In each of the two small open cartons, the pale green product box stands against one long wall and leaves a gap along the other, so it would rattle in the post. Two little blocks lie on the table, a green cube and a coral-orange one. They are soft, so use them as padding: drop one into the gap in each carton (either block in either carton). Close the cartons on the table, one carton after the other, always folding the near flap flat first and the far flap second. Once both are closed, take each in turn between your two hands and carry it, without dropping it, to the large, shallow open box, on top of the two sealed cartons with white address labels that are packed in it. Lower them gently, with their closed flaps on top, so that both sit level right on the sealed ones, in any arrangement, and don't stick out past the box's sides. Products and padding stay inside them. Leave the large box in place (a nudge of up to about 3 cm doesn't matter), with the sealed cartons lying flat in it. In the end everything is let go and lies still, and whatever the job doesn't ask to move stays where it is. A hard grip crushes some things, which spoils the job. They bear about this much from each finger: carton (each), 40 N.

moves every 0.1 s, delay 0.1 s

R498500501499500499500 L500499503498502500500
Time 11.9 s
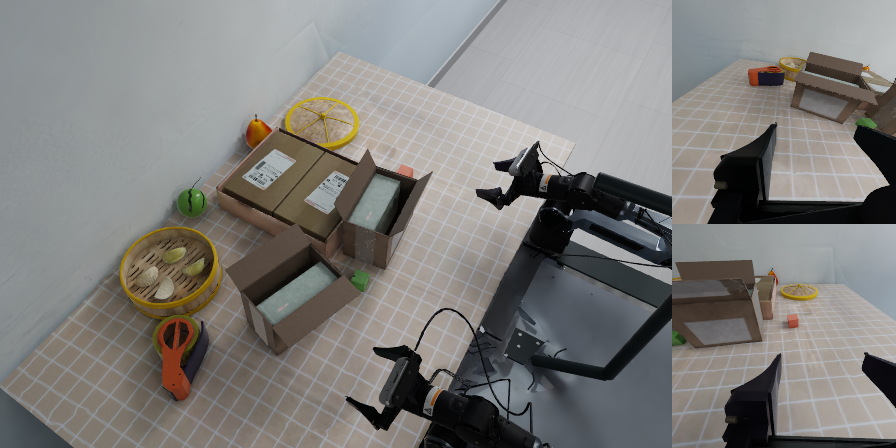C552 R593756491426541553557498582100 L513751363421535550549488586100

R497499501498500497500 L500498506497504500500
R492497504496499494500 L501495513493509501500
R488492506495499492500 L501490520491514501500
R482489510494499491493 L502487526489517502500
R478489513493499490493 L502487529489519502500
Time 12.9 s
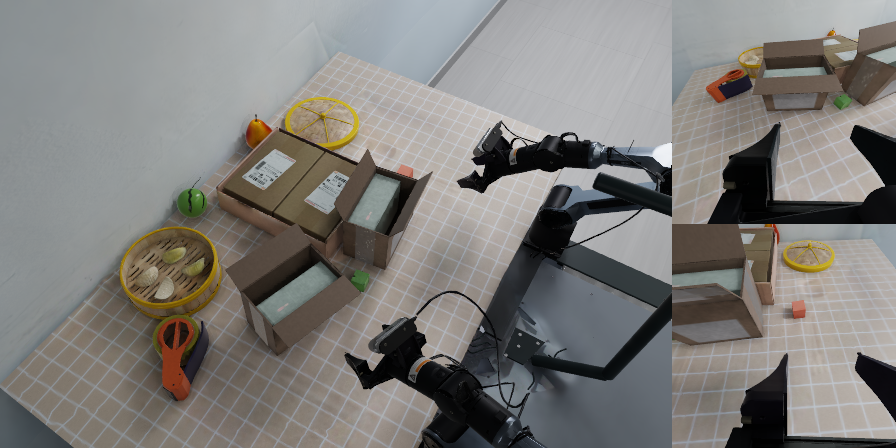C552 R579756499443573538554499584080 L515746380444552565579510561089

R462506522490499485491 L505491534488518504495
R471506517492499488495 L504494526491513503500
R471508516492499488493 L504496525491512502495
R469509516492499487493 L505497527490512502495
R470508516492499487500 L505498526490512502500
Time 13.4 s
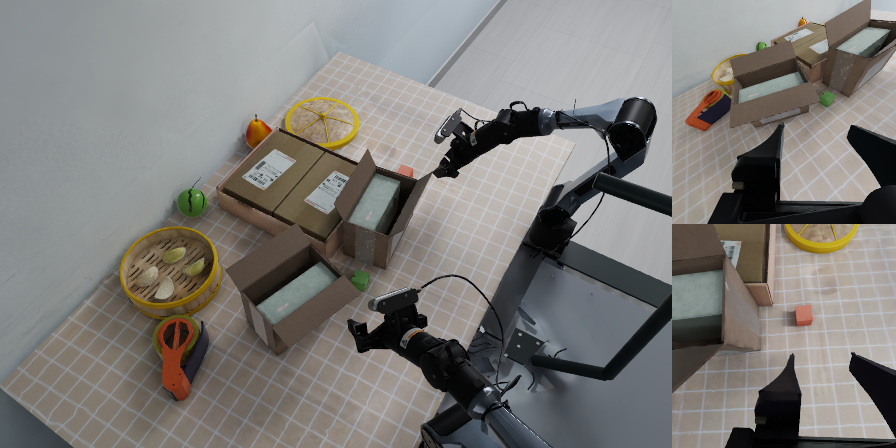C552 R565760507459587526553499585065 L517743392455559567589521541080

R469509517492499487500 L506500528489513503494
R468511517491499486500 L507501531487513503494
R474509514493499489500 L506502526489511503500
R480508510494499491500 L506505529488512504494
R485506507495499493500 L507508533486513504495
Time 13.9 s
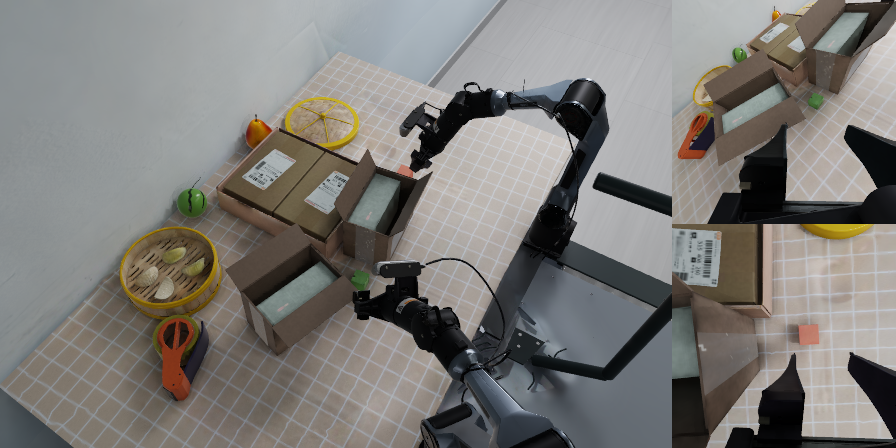C552 R553764514474595517552500585065 L519743403463566565593530522072

R490504504497499495500 L508513539484516505493
R495501501498499497500 L507517540483516506495
L504525537482516506500
L502528532483514506500
L501524522487511505500
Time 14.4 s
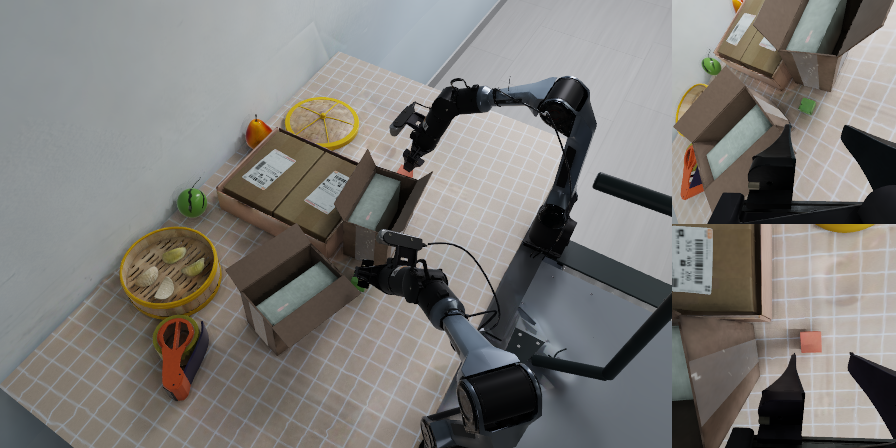C552 R551765515478597514552500585065 L521751419471578555592538495066

L499523516489509504500
L497521512490507503500
L497520511491506503500
L498518509493505502500
L498515507494504502500
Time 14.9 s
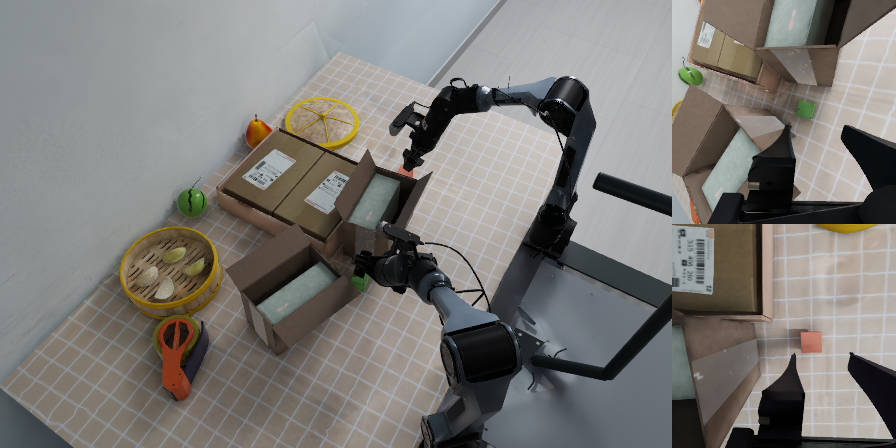C552 R551765515478597513552500586065 L520759424473584548590540481066

L499510505495503502500
L498508504496503501500
L499508504497502501500
L499510503496502501500
L498511503496502501500
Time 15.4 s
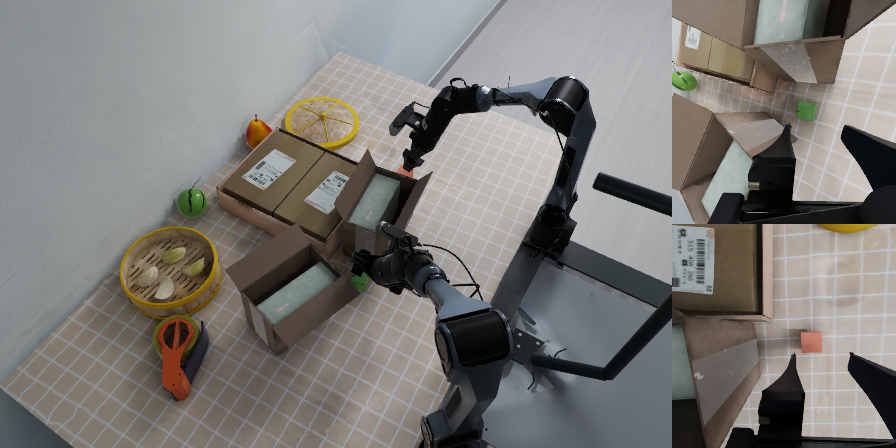C552 R551765515478597513552500586065 L520763425473585545588541476066

L498509503497502501500
L498506502
L499503502
L499502502
L499501502
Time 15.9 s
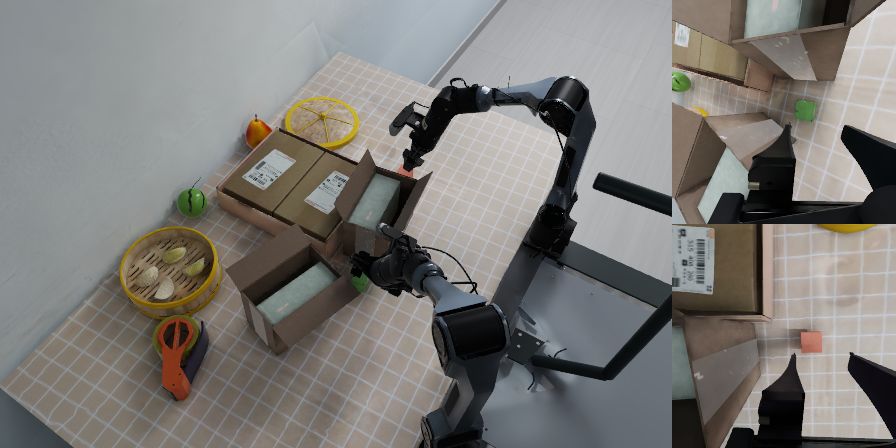C552 R551765515478597513552500586065 L520765426473586543588540473066

L499501502
L500501502
hold
hold
hold
hold
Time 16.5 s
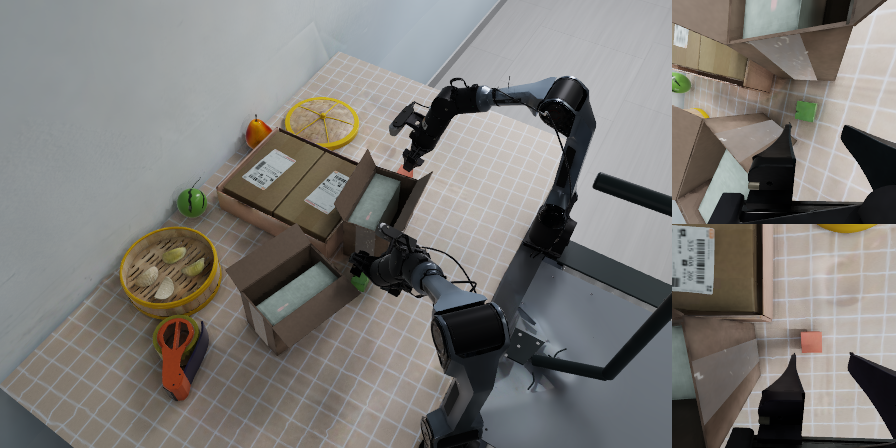C552 R551765515478597513552500586065 L519765426473586543587541473066

R498507501500499500500 L498506503500501500500
R496513501500497500500 L496511505499503500500
R492525502501496501500 L494522510498505501500
R489533503501496501500 L492529514498507501500
R490536503501497501494 L492530515499505500494
R491534503501499501494 L492527514500503500494
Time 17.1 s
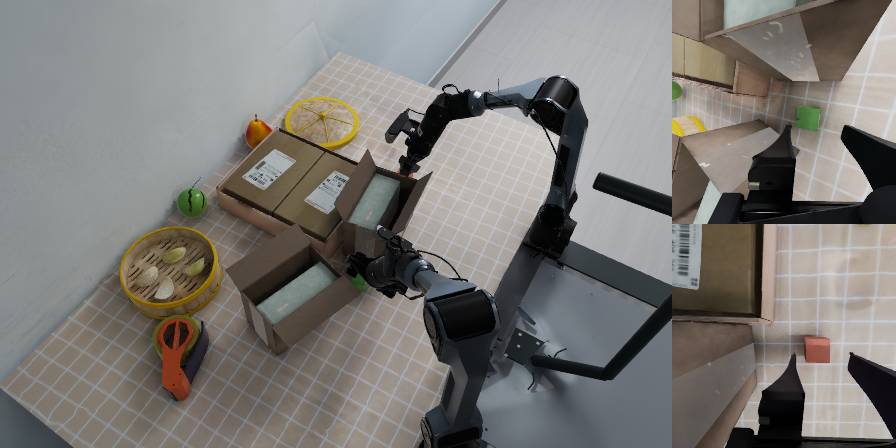C552 R548774515478597512548500588062 L517774430475587542585540466063

R494524503501500501484 L494519511500501500484
R496516503501500501486 L495513508501500500486
R499509502500500501484 L497507505501500500484
R500505501500500501491 L498504502501500500491
R501503500500500501484 L499502501500499500484
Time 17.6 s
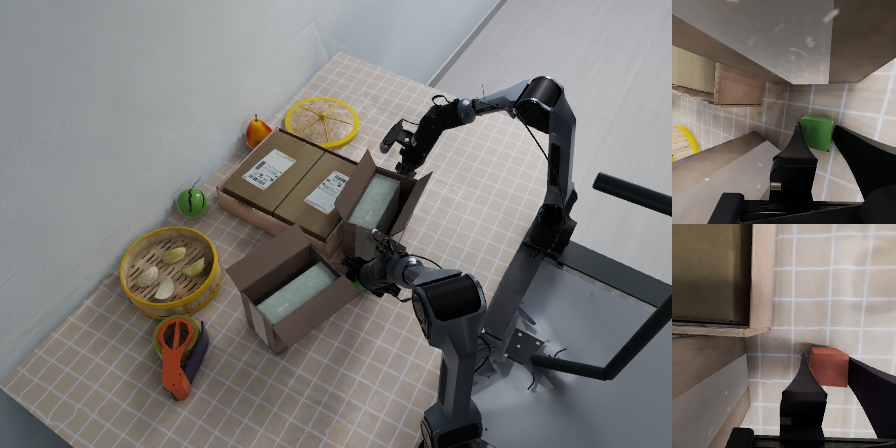C552 R546780516478597512547500588039 L515780433476587543584541465040

R501503500501501501488 L500501500500499500488
R501502500501501501493 L500501499500499500489
R501502500500501500493 L500501499499499500489
R502502501500500500494 L500501499500499499489
R501501500500500500477
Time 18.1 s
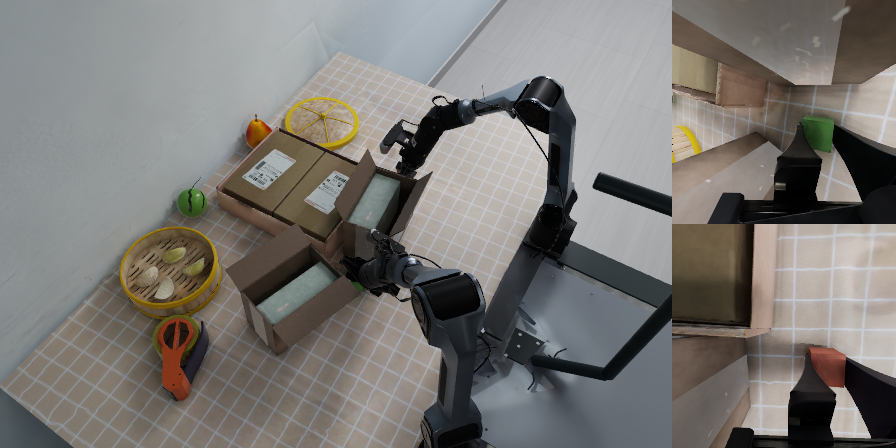C552 R546780516477596512547500588034 L515780434475587543584541466039

hold
hold
hold
hold
R502497499 L502496497
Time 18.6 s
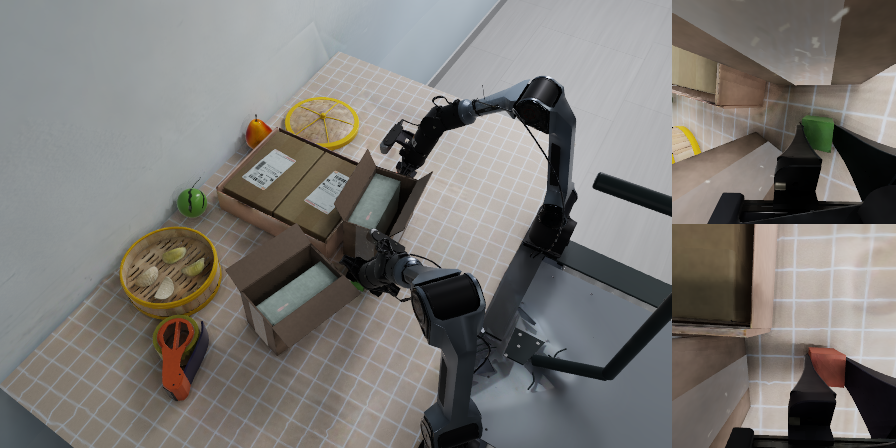C552 R546780516476596513547500588033 L515780434476587543585541466039

R503492498 L503492495
R506479496 L505480492501501500490
R507467494 L506470490502502500490
R505451490 L502458494507503500490
R502442487 L498451499511502499490
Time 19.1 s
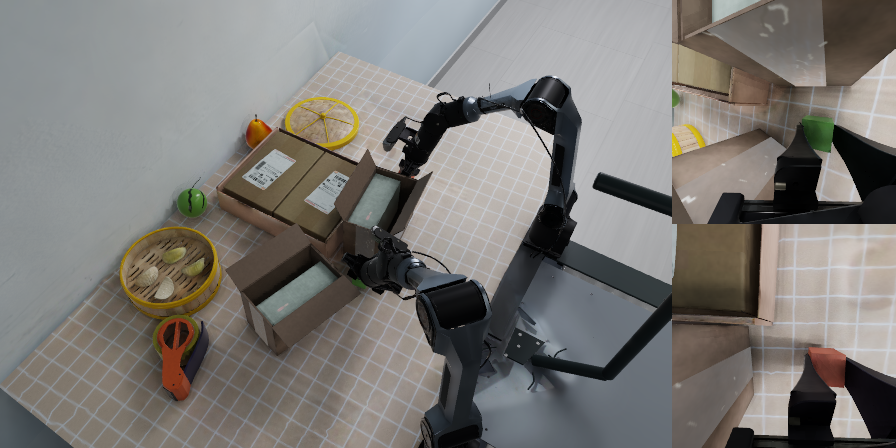C552 R548774514477597511547501588033 L516772432477585547584542466039

R497435481501499501490 L489446502512498496490
R494433475 L482444504512494492490
R491438466501498500490 L480446505508490487490
R490442460 L480450504504488484490
R490455459501499500490 L485462502500489484490
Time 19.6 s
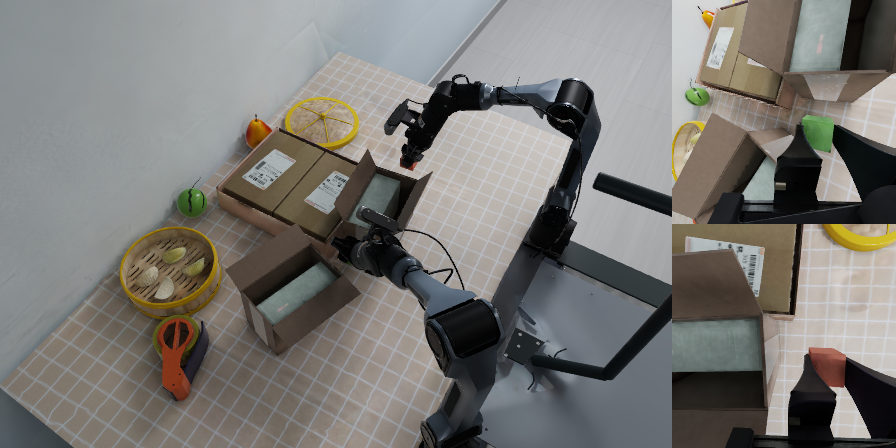C552 R545752502477597511545501589033 L509752435481581556591535480039

R490465460 L488471500498489485490
R490472464501500501490 L490480499497490486490
R489479463 L489485498496488487490
R488483462501500502490 L487486497495488488490
R487487462 L486487497495487488490
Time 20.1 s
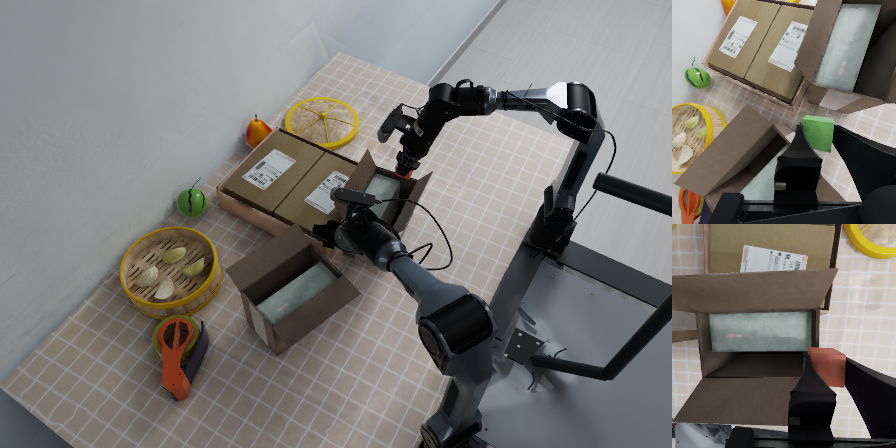C552 R540744485477597511544501590033 L503742436488585552598518494039

R487492461501500501490 L483489495494486490490
R487497462 L480490493494484491490
R489499467500500500490 L481492492494486493490
R492498475 L476493489494483494490
R493498480 L472494488493480494490
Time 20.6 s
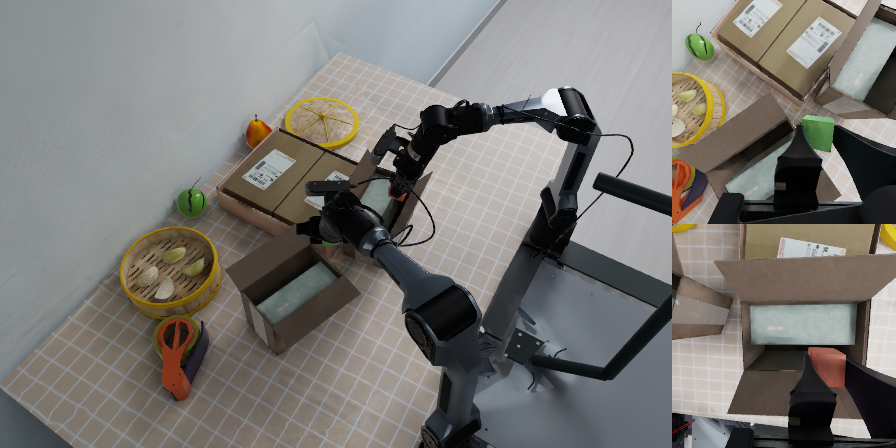C552 R535745469477597510542501591033 L496738435489589544599506513039

R495495489 L468496484493477495490
R496494495 L466498482493476496490
R497492500 L466502478494476496490
R498492502 L468504478494477497490
R498492502 L476503482496483498490
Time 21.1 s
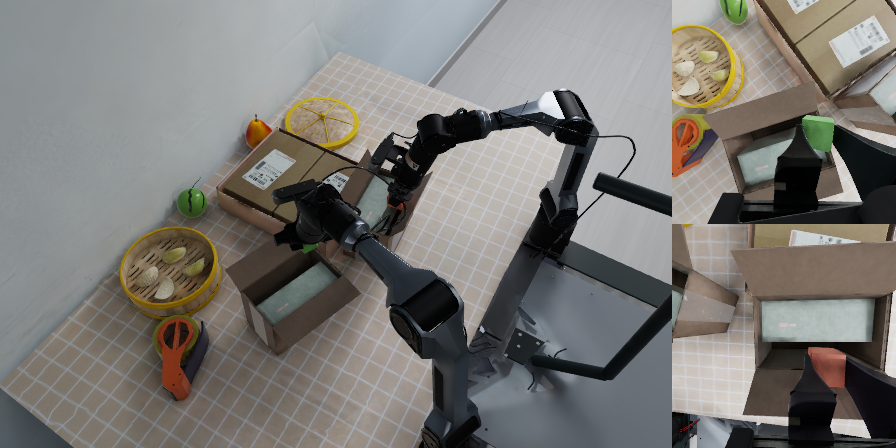C552 R535746466477597510543501590033 L482738429483593533590501543039

R498492502 L482503483496486498490
R499494501 L485503484497488498490
R500496501 L487503484497489498490
R500498500 L488503485497491499490
L490502487498493500490
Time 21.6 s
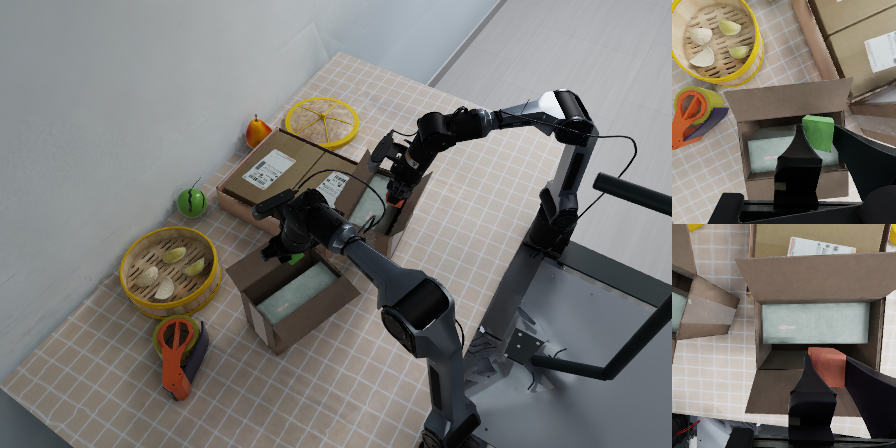C552 R534744467476596511543500590033 L477740424481594528582500557039

L492501490498495500490
L494501491498495500490
L494502491498495500490
L494503490498495499490
L494504489498495499490
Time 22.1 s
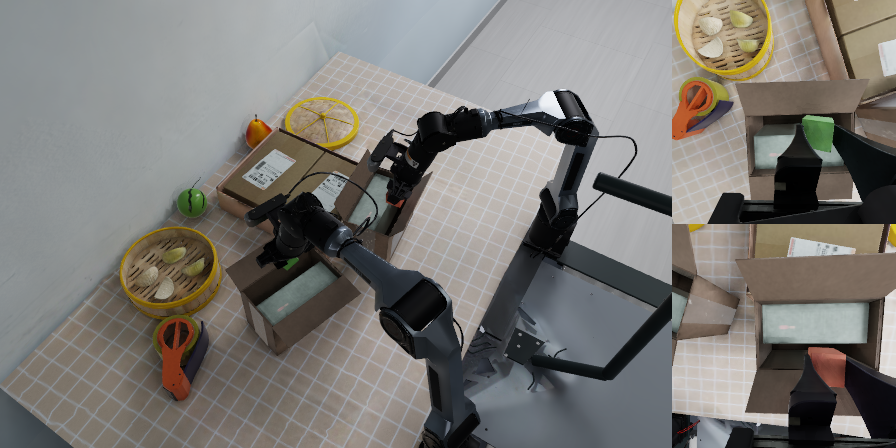C552 R534744467476596511543500590033 L474741422480594526579499562039

L495503491498496499490
L498502493498498500490
L499502494
L500501495
L499501495
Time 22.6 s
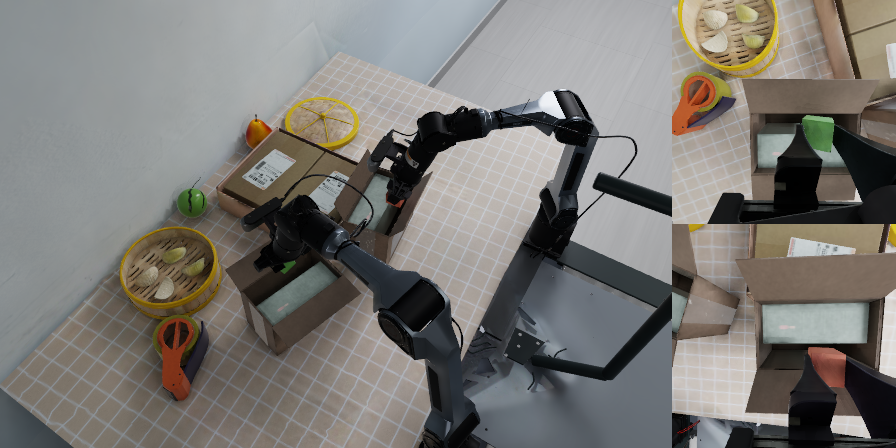C552 R534744467476596511543500590033 L473741421480595525577499564039

L499500495
L500500496
L500500497
L500499498
hold
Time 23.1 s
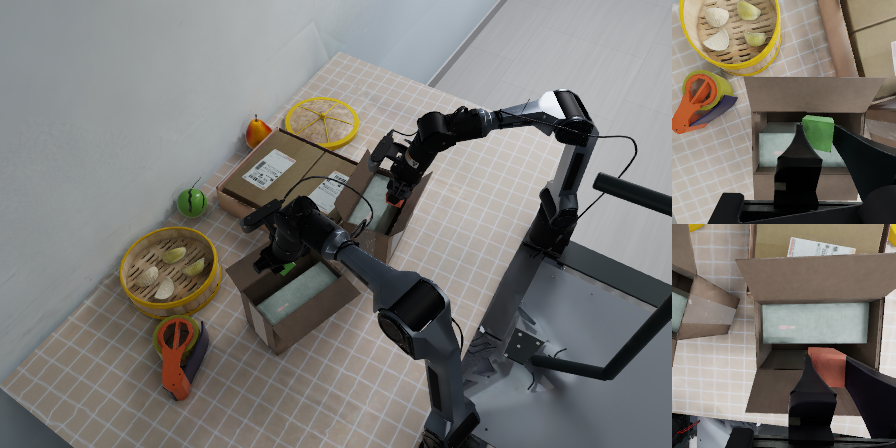C552 R534744467476596511543500590033 L473742420480595524577500564039

hold
hold
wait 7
R500502501500500499504 L500502500500499500490
R500505501 L501505500499497500490
R501510501 L500511500499496499490
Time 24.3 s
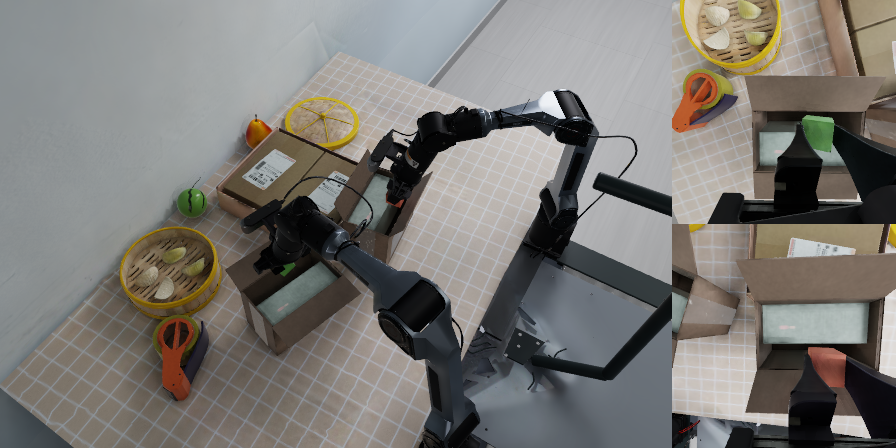C552 R534744467476596511543500590033 L473742419480595523576500565039

R502515501 L500515501499496499490
R502520500 L499517503
R502522500 L497518506
R501522500 L497520507
R500523500 L498523506
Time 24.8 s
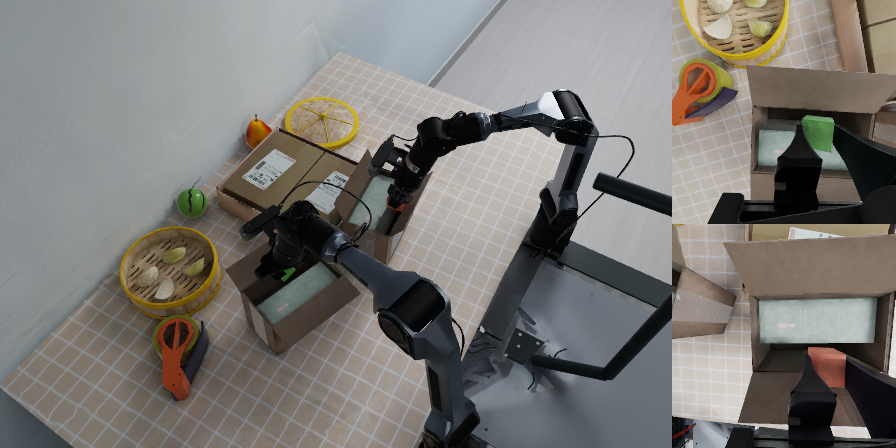C552 R535749467476597511543500590033 L472746419480595522573500568039

R500521500 L499525505
R500519500 L499525505
R500514500500499500520 L499521505
R500510500500499500520 L499518505
R500507500500500500513 L500513505500501501516
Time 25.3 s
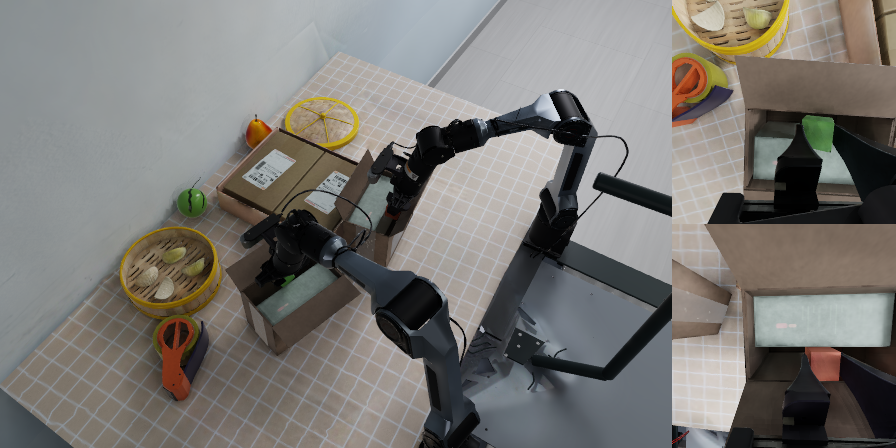C552 R535753467476596511543500590051 L472753419480596521573500568038

R501506501 L500510505500501500516
R501506501 L500508504500501500511
R501506500 L500507504
R501505500 L500507504
R500503500 L500507504
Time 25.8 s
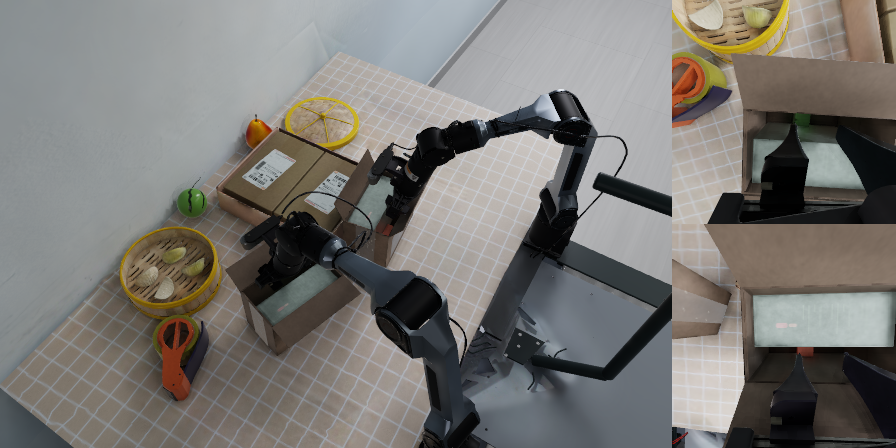C552 R535754467476596511543500590052 L472754419479595522573500568052

R500497500 L501506504
R500491500 L501504502
R501478498501500501500 L501498501
R501466496503501503500 L501491500
R500457491506502507500 L501480501501501499500
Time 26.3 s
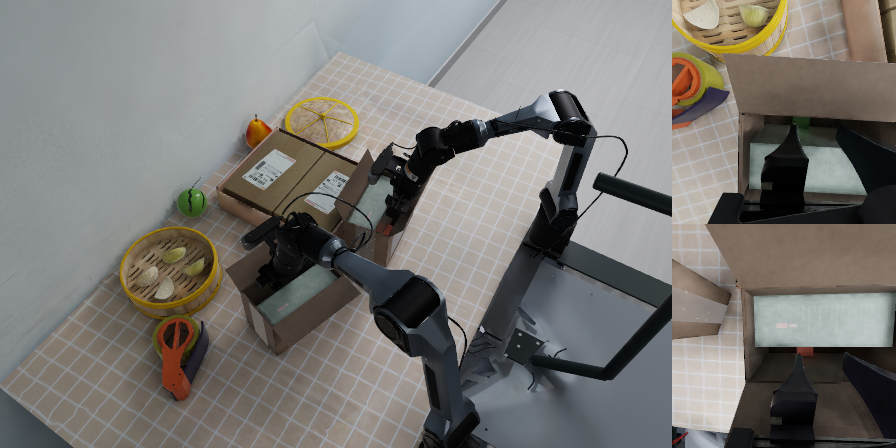C552 R534751466476596512543500590052 L472755420479595522573500568052

R500453489509504511500 L502471501502503499500
R498457488511506514489 L505468506505507498500
R497461488513507516489 L508469510509510497500
R504468487513506517476 L510470519511513500500
R512473485513505517482 L510471526511515503500
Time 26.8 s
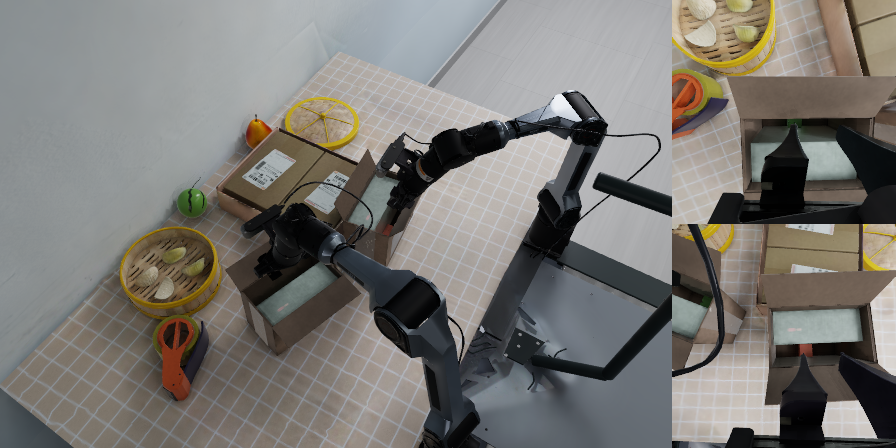C552 R533737460460587528548494587034 L473746423484594529580495560052

R526485487509503514475 L510474532509515509489
R536494490506501511483 L510476536507514513489
R534498495504500508492 L509480532506510512494
R532507500501498506491 L508480531505509514489
R532514504500497506492 L507481531504509515489
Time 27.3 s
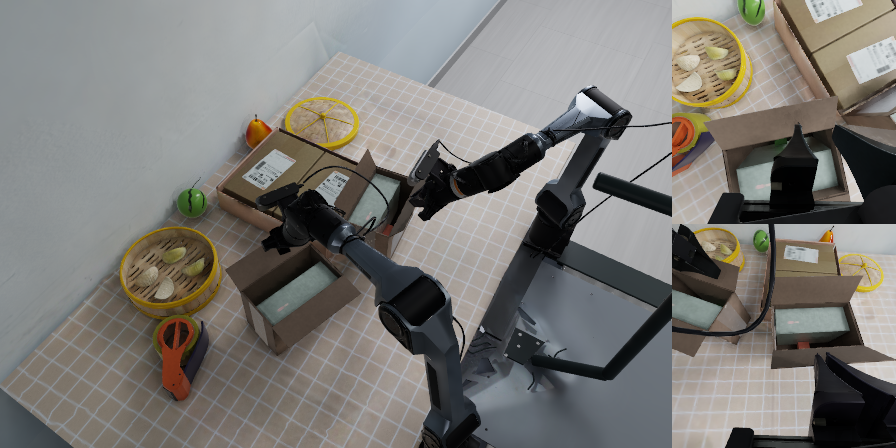C552 R545735455447577536549493587000 L478741436479590539589501545038

R528517504499497505500 L507483529504508514494
R516522506498497506500 L510485533505511513488
R506526509498496508500 L513489536505513512488
R501520507499497507500 L510492528504511510494
R494514506499498506500 L512497527504514507488
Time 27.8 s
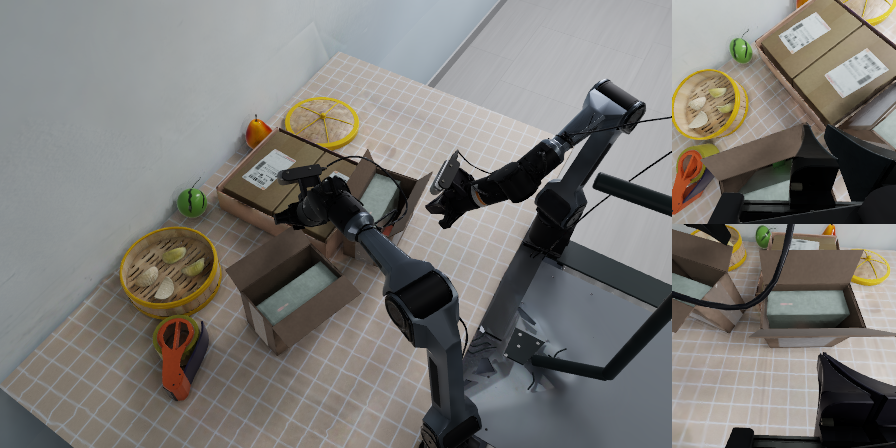C552 R553746457440574532544497590000 L484738449472584547594514531021

R489509506499499505500 L512501527504516504489
R491505505499500503500 L511506526505520500490
R495503503 L511508526507522496500
R499501503 L507505522509522494494
R500500503 L501502519510520493500
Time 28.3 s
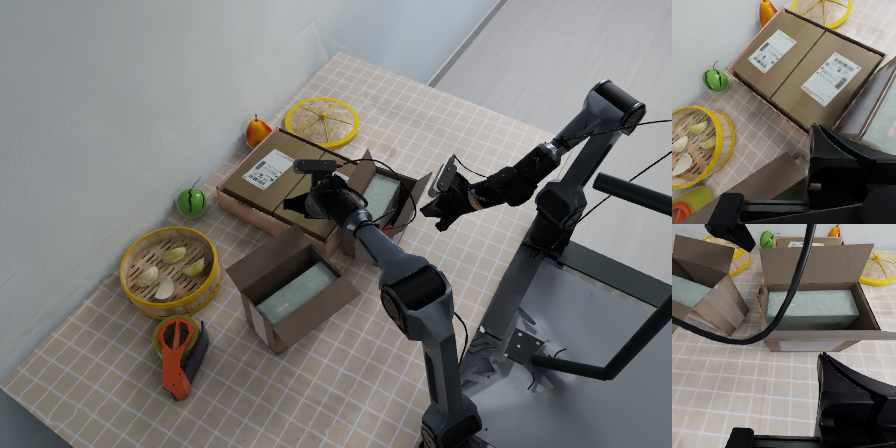C552 R550748458437572530543500590000 L488743458487581557599512505000

R500500503 L499500517511520492500
R500500503 L501499516511520492500
R500500503 L504500514509518493500
R500500502 L506499512507515495500
L506498509505512496500
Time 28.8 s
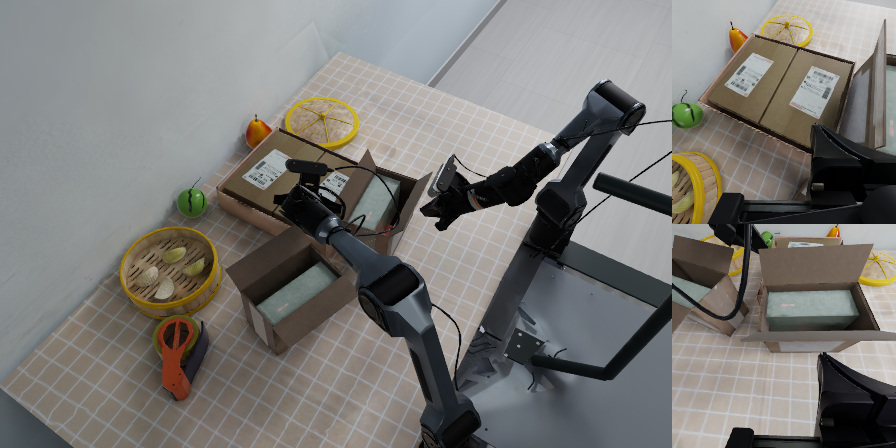C552 R550748459437572530543500590000 L487746464508574567598505483000

L505498508504510497500
L504496505503507498500
L504497504502506498500
L504498503501505498500
L505498504501505498500
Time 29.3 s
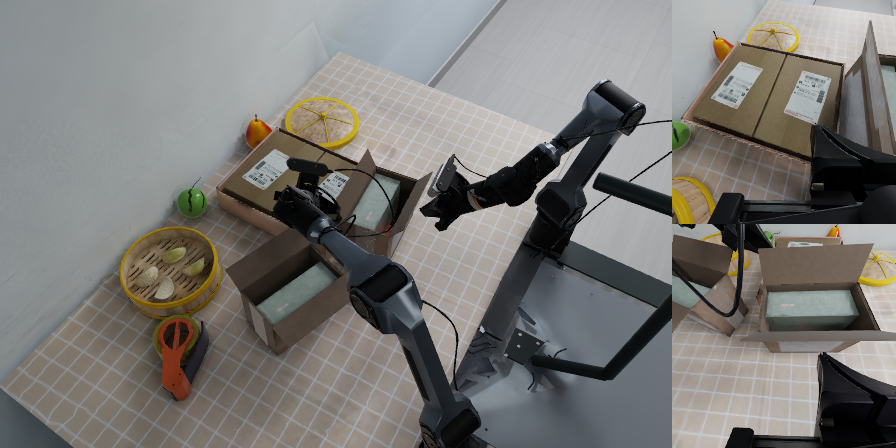C552 R550748459437572530543500590000 L489748467516572567596503473000

L505497503501504498500
L504495501501503498500
L503494500
L503493500
L502493500
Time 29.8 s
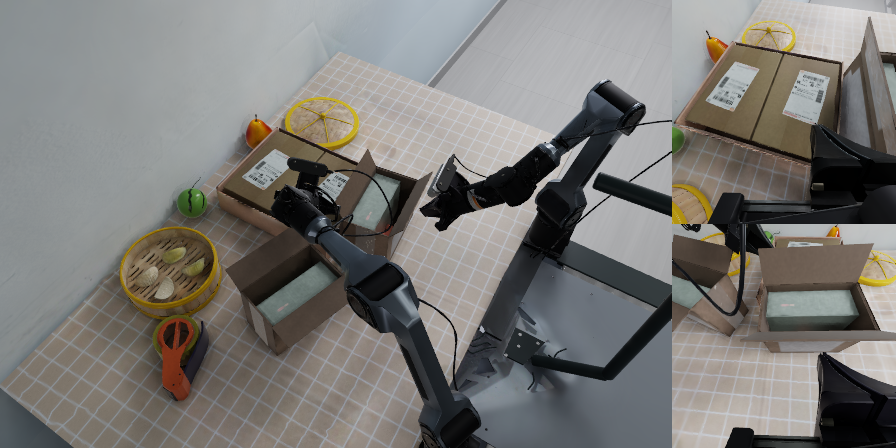C552 R550748459437572530543500590000 L489749467518572567596503471000

L502493500
L502494500
L501497499
hold
hold
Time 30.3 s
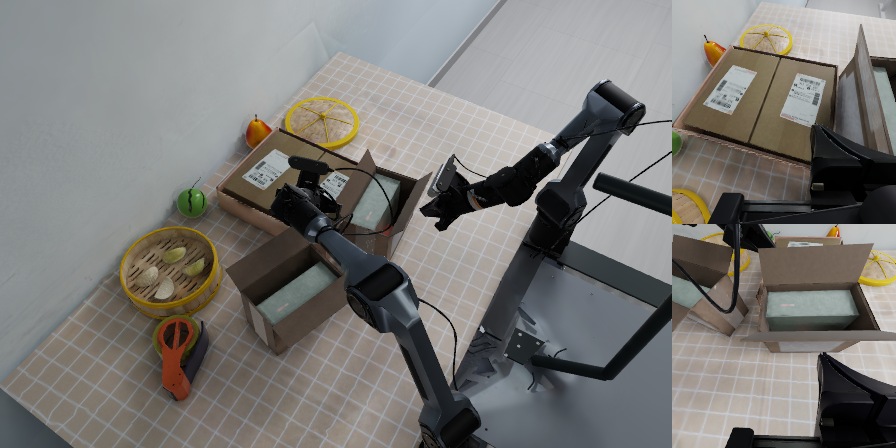C552 R550748459437572530543500590000 L490747468520571567595502470000

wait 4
R497497502
R494494504
R487487507
R482482509
R476483511500499500500
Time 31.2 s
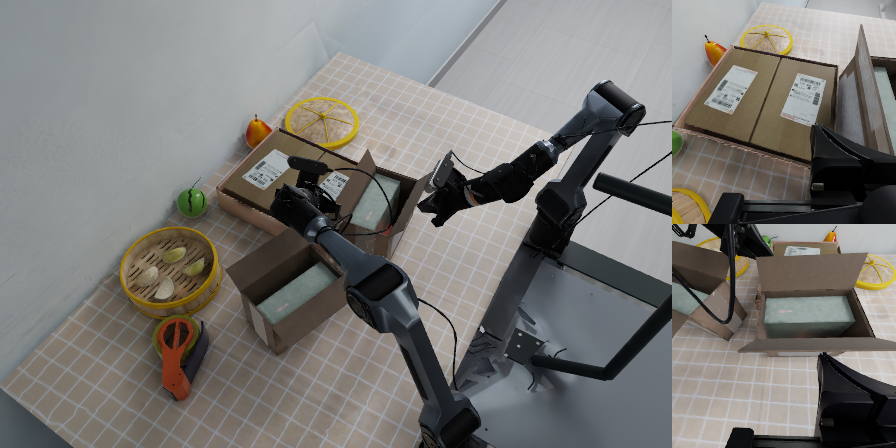C552 R547745461437571532545499589000 L490747467520571567595502470000

R472486512
R469495511
R468502511
R471512509
R474518507498499502500
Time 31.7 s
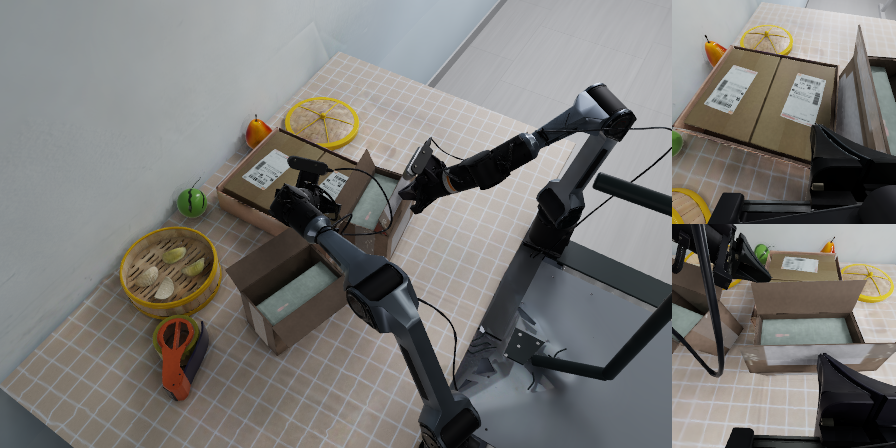C552 R536744468439572533545498589000 L490747467520571567595502470000

R480521504 L503504500
R485521502 L505508500
R492517500 L511512500
R498514499 L515514500
R502509498 L521502499
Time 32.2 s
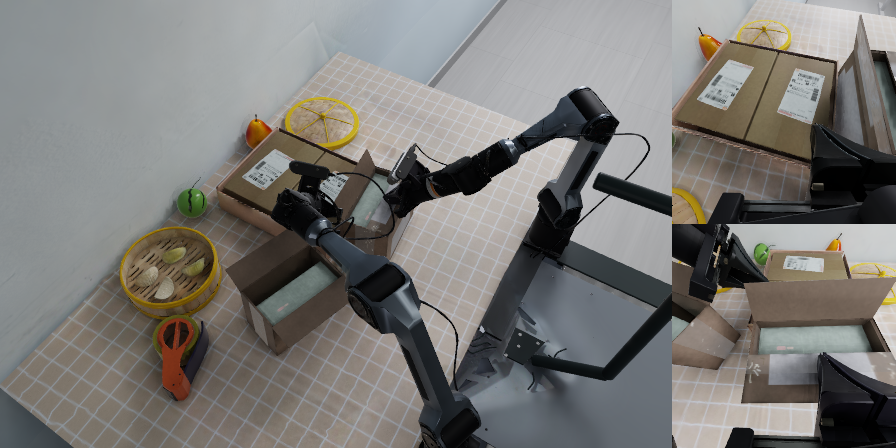C552 R530750469436570532545500589000 L492751466521572566595500470000

R504506498 L524491498
R508495496 L524479495
R512485495 L524474493
R522477492 L528478491
R528470491 L530484489
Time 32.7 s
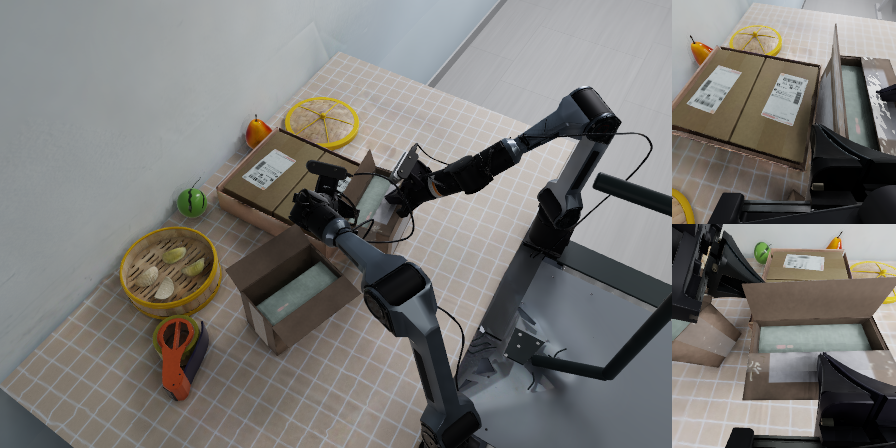C552 R533747468437571532545500590000 L502744463521571567595502469000

R536475488 L532496488
R541483488 L532504487
R537493491 L528515490499500500500
R529497494 L524522493
R518499497 L516525497
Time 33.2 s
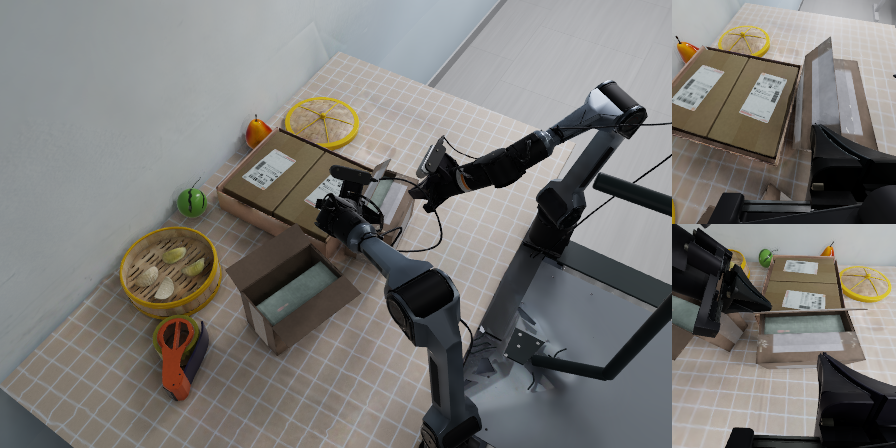C552 R545739464436570531544500590000 L514746457521572566595501469000

R510500498 L510525499
R506501499 L505518501
R505502499 L502513502
R505502499 L502508500
R505502499 L502503498
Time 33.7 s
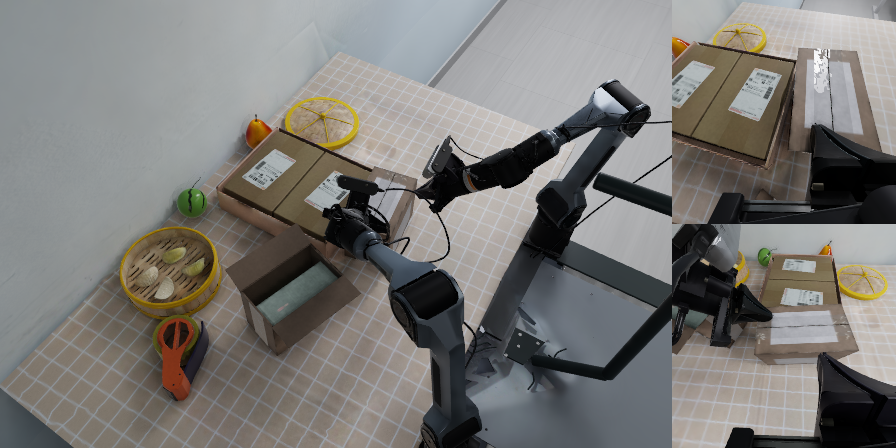C552 R547739464436570531544500590000 L516750457520570568595502470000

R504501499 L502492491498499500500
R502501500 L501481484498498500500
R496498498500498498500 L502481471498495499500
R491496496500496496500 L505487462498492498500
R489494495500495496500 L504496465498493498500
